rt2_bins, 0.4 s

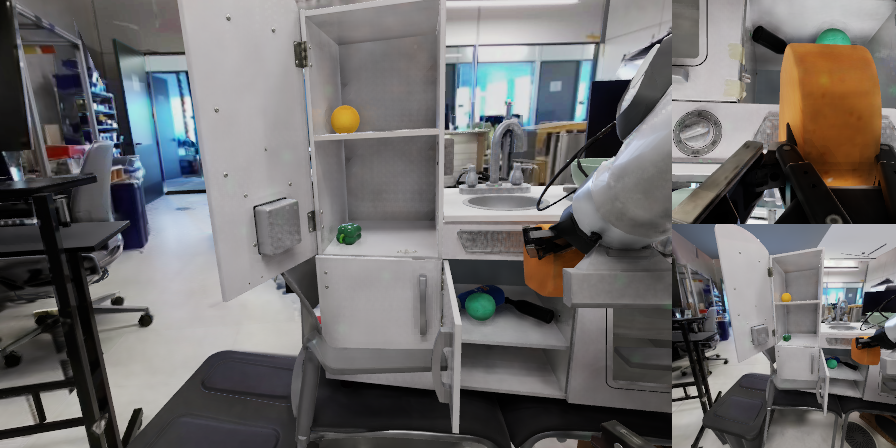R 574 -39 -28, 71 -41 -57, 49 87 -2, 41. Camera 183 434 173, 92 -30 -25, -33 -94 -6

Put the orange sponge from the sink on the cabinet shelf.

0 129 127 89 127 128 127 250
